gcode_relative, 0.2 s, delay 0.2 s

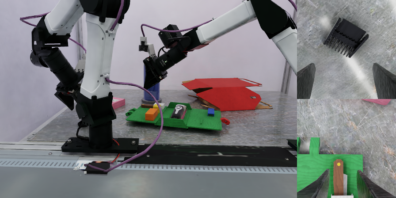R 317 198 118, 23 79 -57, 96 -26 2, 28. L 166 422 75, 43 -34 -84, -52 -85 7, 61. Camera -551 157 300, 96 4 -26, 4 -100 0

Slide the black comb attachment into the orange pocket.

T1 G91 G1 X1.3 Y-17.9 Z5.0 A2.0 B1.9 C-1.7 S28.1
T2 G91 G1 X0.0 Y-1.4 Z0.3 A-0.6 B0.8 C3.4 S61.6
